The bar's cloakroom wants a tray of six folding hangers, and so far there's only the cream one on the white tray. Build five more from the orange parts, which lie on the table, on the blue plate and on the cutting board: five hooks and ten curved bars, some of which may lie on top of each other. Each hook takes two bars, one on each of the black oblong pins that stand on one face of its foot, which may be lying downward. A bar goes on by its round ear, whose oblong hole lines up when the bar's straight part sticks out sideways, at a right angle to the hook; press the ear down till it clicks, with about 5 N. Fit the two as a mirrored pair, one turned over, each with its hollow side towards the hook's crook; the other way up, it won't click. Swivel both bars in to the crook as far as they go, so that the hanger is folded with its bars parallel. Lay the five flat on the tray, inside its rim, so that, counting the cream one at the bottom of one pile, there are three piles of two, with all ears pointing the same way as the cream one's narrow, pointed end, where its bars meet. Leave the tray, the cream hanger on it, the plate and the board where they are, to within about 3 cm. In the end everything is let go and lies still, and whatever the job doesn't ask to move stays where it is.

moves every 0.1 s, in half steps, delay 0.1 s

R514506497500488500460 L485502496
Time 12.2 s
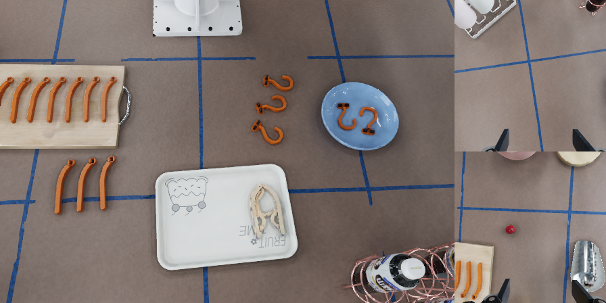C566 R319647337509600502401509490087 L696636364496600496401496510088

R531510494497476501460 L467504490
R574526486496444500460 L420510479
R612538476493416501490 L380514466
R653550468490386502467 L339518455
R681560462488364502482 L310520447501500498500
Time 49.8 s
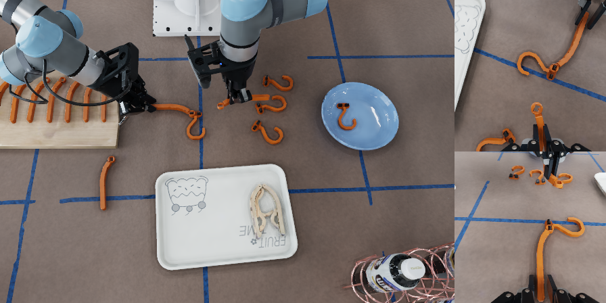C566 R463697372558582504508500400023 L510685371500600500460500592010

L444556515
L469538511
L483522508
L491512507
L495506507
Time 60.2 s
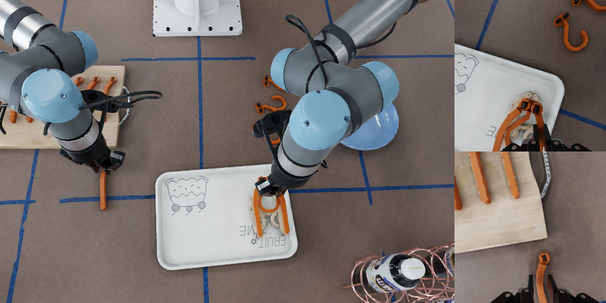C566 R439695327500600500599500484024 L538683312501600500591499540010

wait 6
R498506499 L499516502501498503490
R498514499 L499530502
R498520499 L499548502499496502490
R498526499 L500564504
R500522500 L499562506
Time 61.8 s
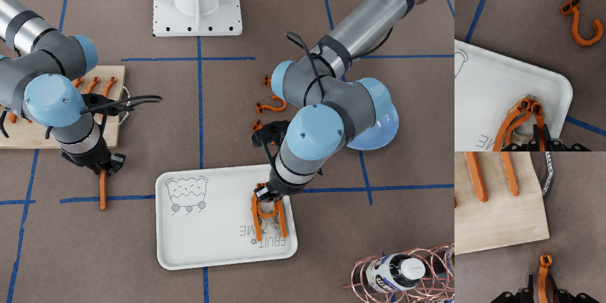C566 R438698327500600500599500484021 L538692312500600500591500542010

R500500500500500500482 L498510504
R500500500500500500487 L498506504
R500482500500500500489 L498504504
R500466500500500500489 L498504504
R494424508500516500489 L499504502
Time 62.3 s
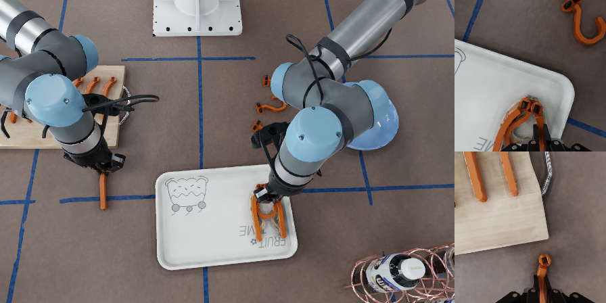C566 R439698327500600500599500484010 L538694312500600500591501542010

R488384517500532500490
R474384541500574500490
R462396562500612500490
R455414581500642500490
R448430591500660500490
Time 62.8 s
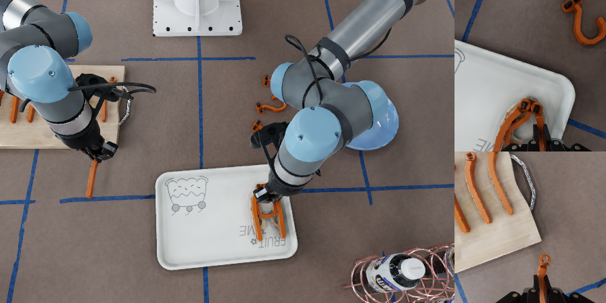C566 R437684332500600500591500459010 L538694312500600500591500542010

R447440597500670500490
R448446602500674500490
R449450600500670500490
R449452598500668500490
R456460583500642500490
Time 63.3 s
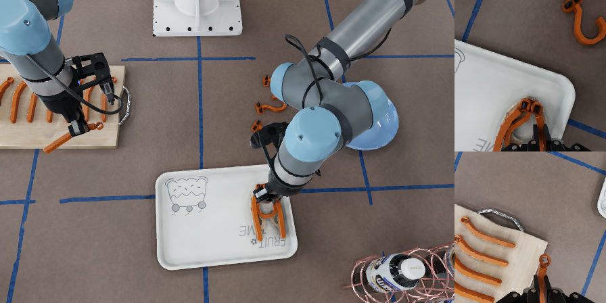C566 R430675345500600500531500405010 L538694312500600500591500542010

R463466567500616500490
R474476545500578500490
R484486528500546500490
R489492515500524500490
R494496508500512500490
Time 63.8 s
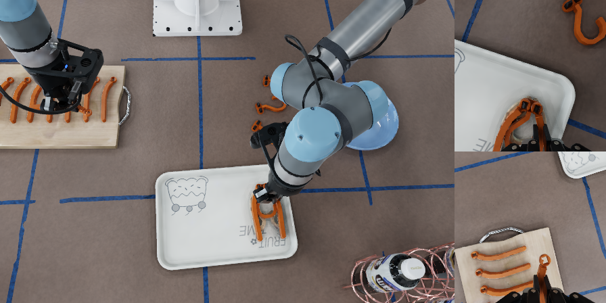C566 R425671354500600500477500403010 L538694312500600500591500542010

R496498505
R497498503
hold
hold
hold
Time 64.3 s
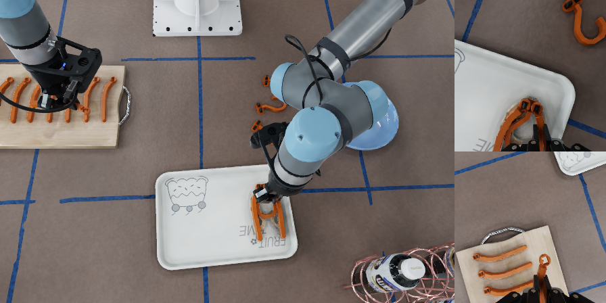C566 R425671355500600500473500404010 L538694312500600500591500542010

hold
L500498500500498500514
L500498500500498500507
L500498500500498500507
L500498500500500500507
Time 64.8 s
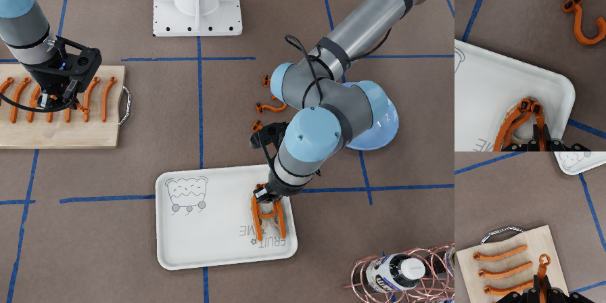C566 R425670355500600500473500404010 L538694312500600500591500542013

L499482502
L501466503500500500500
L502446536500486500540
L508430569500472500540
L511446618500452500540
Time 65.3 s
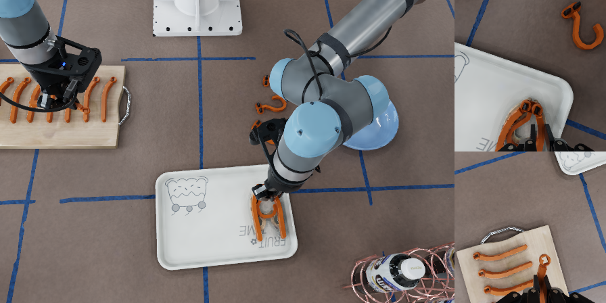C566 R425670355500600500473500404010 L537691314500600500590500543017

L510466659500438500540
L509492693503428499530
L511506709501420498515
L509528693501426498500
L509548671500434500500
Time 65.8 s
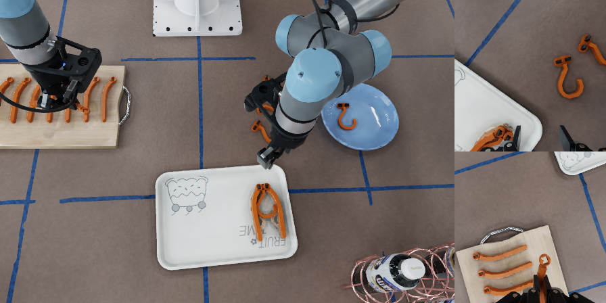C566 R425671355500600500473500404010 L538686337500600500572500569058

L507558621500454500500
L506564579500470500500
L503550543500484500500
L502536520500492500500
L502522510
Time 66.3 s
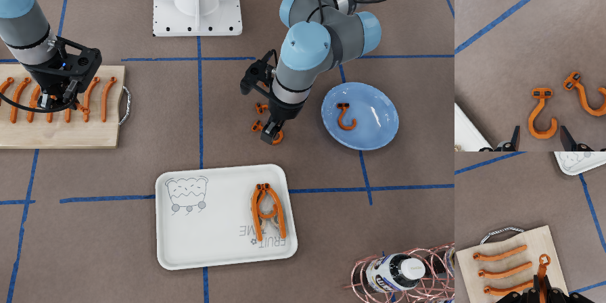C566 R425670355500600500473500404010 L539694354500600500554500584060

L503512503
L501508503
L502504501
hold
hold
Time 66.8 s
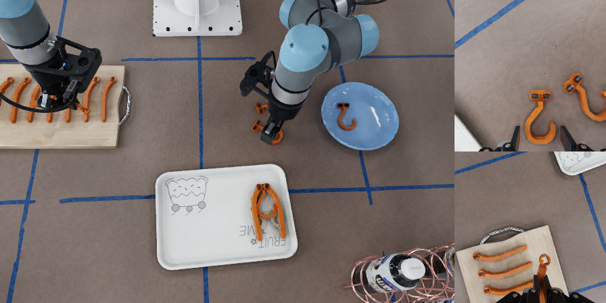C566 R425670355500600500473500404010 L539696355500600500553500585060

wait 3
L500506500
L500514500
L502520501
L502524501
L501520503
L499514502
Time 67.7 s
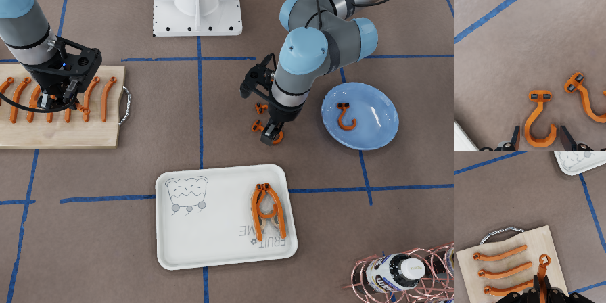C566 R425670355500600500473500404010 L540698355500600500553500585060

L500508500500500500489
L500504500500500500489
L500500500500500500460
L500500500500500500460
L500500500500500500460
